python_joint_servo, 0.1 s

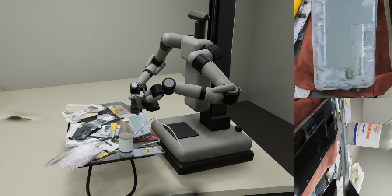R joints -7 55 -41 -113 -69 -33 6, 351 -13 85, 26 91 -32, 8 31 95, 6. L joints 10 66 12 -142 15 28 -76, 375 146 170, 1 -65 -76, -100 0 -1, 88. Camera 921 1696 840, -32 -88 -34, -94 35 0
right.servo_j([-0.128, 0.954, -0.718, -1.967, -1.212, -0.573, 0.111])
right.gripper.move(0.006)
left.servo_j([0.172, 1.155, 0.206, -2.476, 0.263, 0.496, -1.322])
left.gripper.move(0.088)

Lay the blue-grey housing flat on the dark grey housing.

right.servo_j([-0.084, 0.923, -0.681, -1.943, -1.244, -0.593, 0.113])
right.gripper.move(0.019)
left.gripper.move(0.089)
